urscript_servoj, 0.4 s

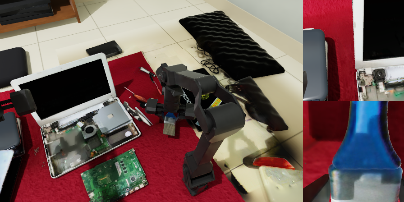R joints -9 88 55 -58 0 28, 243 -266 58, -1 0 -100, -59 -80 1, 45. L joints -1 71 74 -44 0 1, 354 219 284, 76 -2 -65, -4 -100 -1, 86. Camera -127 -5 707, 58 -28 -77, -44 -90 0
servoj([-0.1485, 1.5371, 0.9602, -1.0044, -0.0032, 0.4829]) # right
rq_move(122) # right
servoj([-0.0255, 1.2317, 1.2896, -0.7736, 0.0022, 0.0126]) # left
rq_move(1) # left

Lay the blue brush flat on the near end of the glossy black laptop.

servoj([-0.5674, 1.6126, 1.0374, -1.0062, -0.0037, 0.5600]) # right
rq_move(138) # right
rq_move(0) # left
